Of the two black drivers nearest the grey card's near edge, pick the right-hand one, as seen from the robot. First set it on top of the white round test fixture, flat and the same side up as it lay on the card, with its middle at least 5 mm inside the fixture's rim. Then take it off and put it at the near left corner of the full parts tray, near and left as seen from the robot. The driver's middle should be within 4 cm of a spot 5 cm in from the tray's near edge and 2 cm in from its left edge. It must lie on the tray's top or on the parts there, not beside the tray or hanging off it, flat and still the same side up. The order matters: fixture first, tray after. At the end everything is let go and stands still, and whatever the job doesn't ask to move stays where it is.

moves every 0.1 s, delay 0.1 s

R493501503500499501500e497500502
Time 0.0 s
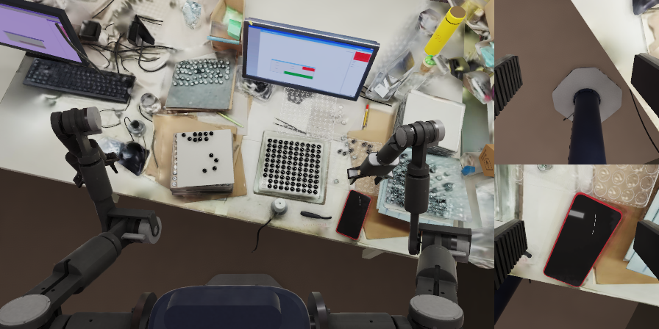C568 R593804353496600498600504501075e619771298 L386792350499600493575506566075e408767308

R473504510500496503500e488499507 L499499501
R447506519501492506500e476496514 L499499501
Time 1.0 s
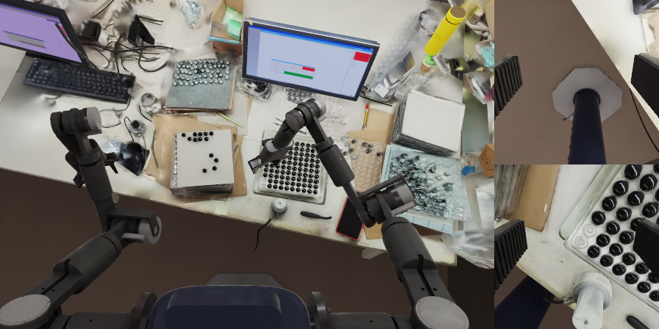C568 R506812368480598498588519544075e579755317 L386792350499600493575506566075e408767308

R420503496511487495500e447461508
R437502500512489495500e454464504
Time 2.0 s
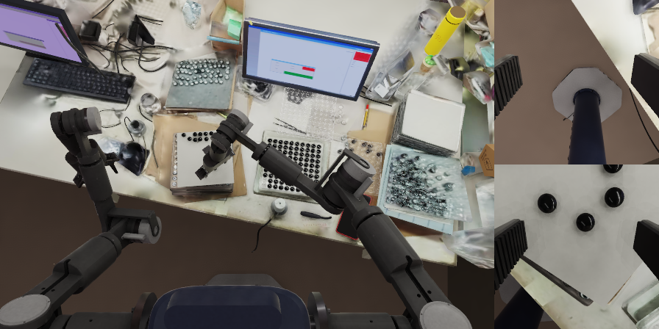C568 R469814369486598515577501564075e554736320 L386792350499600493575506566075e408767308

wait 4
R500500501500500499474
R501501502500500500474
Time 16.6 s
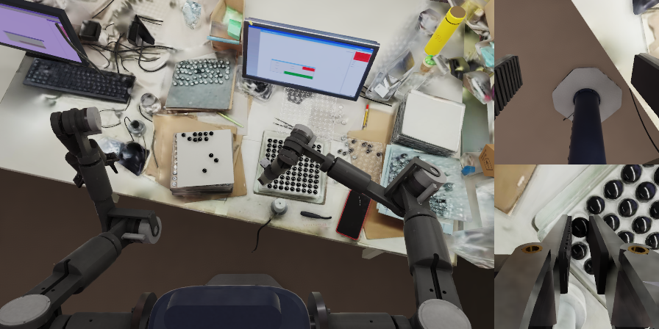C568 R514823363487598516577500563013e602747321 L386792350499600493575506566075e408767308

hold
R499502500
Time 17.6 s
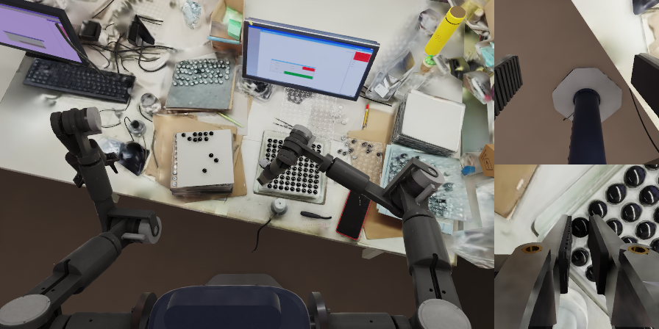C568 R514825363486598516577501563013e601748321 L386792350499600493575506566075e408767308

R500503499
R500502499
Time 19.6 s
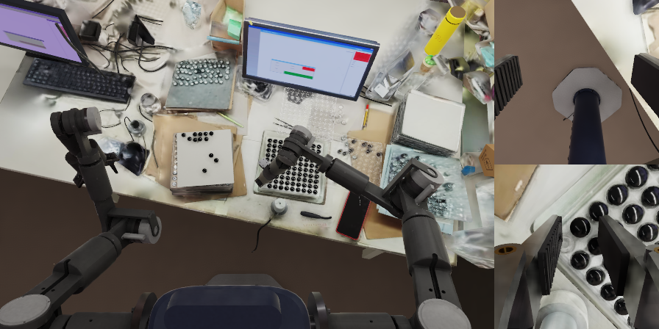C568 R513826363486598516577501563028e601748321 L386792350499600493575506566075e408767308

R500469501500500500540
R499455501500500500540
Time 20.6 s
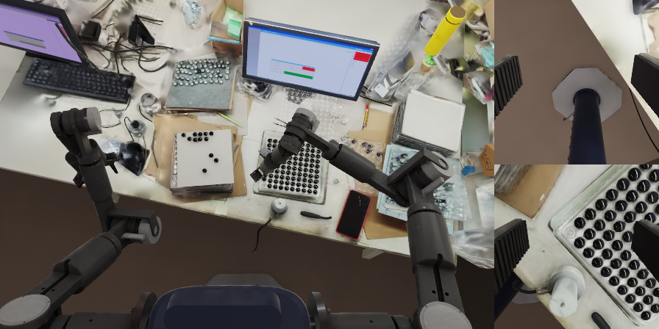C568 R513803364486598516577501564073e600737326 L386792350499600493575506566075e408767308

hold
hold
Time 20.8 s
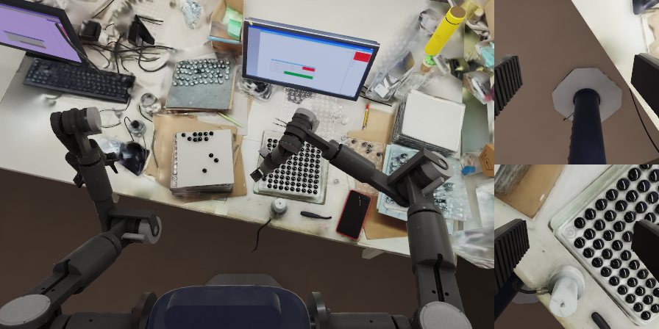C568 R513803363486598516577501564073e600737326 L386792350499600493575506566075e408767308

hold
hold
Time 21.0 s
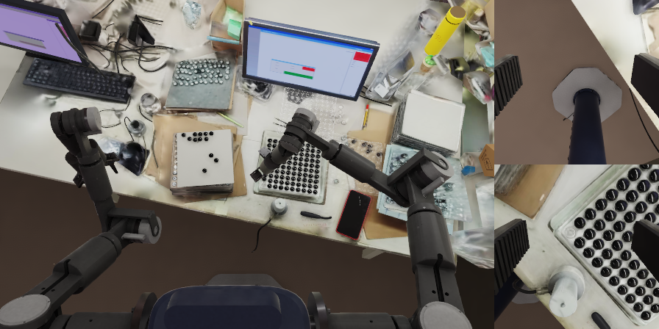C568 R513803363486598516577501564073e600737326 L386792350499600493575506566075e408767308

hold
hold
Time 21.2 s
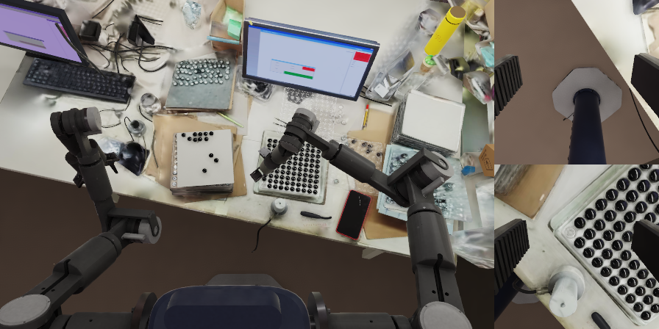C568 R513803363486598516577501564073e600737326 L386792350499600493575506566075e408767308

hold
hold
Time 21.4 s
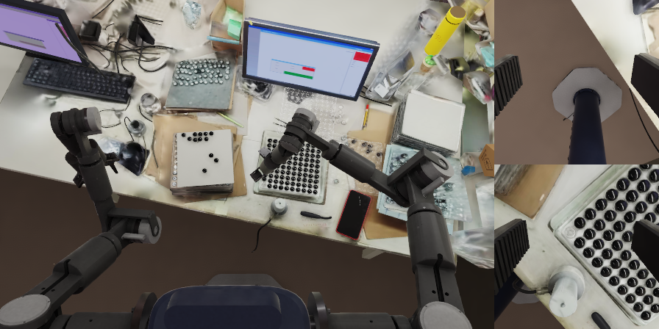C568 R513803363486598516577501564073e600737326 L386792350499600493575506566075e408767308

done
